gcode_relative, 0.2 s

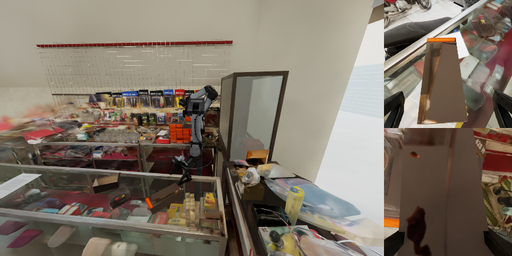R 151 -320 321, 7 -55 -83, -97 -22 6, 66. L 109 508 169, 65 54 -54, 66 -75 5, 97. Camera -60 1127 671, 11 -94 -31, -99 -11 -1

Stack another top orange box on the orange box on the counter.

T1 G91 G1 X19.7 Y4.1 Z22.9 A-0.5 B-1.2 C12.9 S56.0
T2 G91 G1 X1.7 Y-1.6 Z1.6 A0.3 B0.0 C-0.7 S97.9
